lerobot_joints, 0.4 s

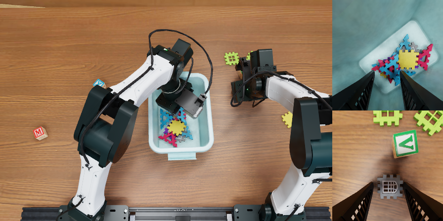R joints 4 111 62 -22 -3 -5, 398 -219 15, 31 7 -95, 15 -99 -2, 59. L joints -30 126 96 -61 17 96, 328 -1 57, -17 -24 -96, -81 59 -1, 51. Camera 13 33 896, 34 1 -94, 0 -100 -1
{"right_j1.pos": 3.9, "right_j2.pos": 111.5, "right_j3.pos": 62.2, "right_j4.pos": -22.3, "right_j5.pos": -3.3, "right_j6.pos": -4.7, "right_grip.pos": 60, "left_j1.pos": -30.2, "left_j2.pos": 125.8, "left_j3.pos": 95.9, "left_j4.pos": -61.5, "left_j5.pos": 16.7, "left_j6.pos": 95.8, "left_grip.pos": 52}

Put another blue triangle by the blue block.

{"right_j1.pos": 3.9, "right_j2.pos": 111.5, "right_j3.pos": 62.2, "right_j4.pos": -22.3, "right_j5.pos": -3.3, "right_j6.pos": -4.7, "right_grip.pos": 61, "left_j1.pos": -30.4, "left_j2.pos": 127.2, "left_j3.pos": 94.3, "left_j4.pos": -59.5, "left_j5.pos": 17.1, "left_j6.pos": 94.1, "left_grip.pos": 50}
